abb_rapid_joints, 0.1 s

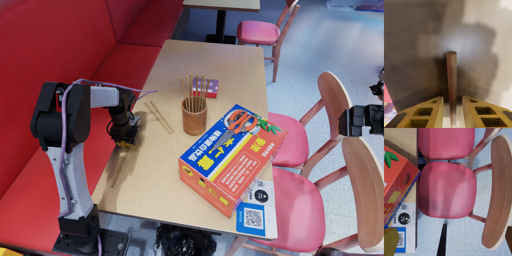R joints -12 77 97 -83 -5 -12, 275 -353 319, 47 0 -88, 2 -100 1, 94. L joints 3 117 76 -52 0 3, 350 327 14, -5 0 -100, -1 -100 0, 17. Camera -122 -4 725, 64 11 -76, 16 -99 0
T_ROB_R: MoveAbsJ [-12.1,76.7,97.3,-82.8,-5.4,-12.0], vmax, fine, tool0;
T_ROB_R: g_MoveTo 94.3;
T_ROB_L: MoveAbsJ [2.7,117.1,76.0,-52.3,-0.2,3.0], vmax, fine, tool0;
T_ROB_L: g_MoveTo 17.4;

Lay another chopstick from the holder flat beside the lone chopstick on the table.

T_ROB_R: g_MoveTo 94.4;
T_ROB_L: MoveAbsJ [1.8,107.0,75.6,-56.2,1.7,4.2], vmax, fine, tool0;
T_ROB_L: g_MoveTo 18.5;
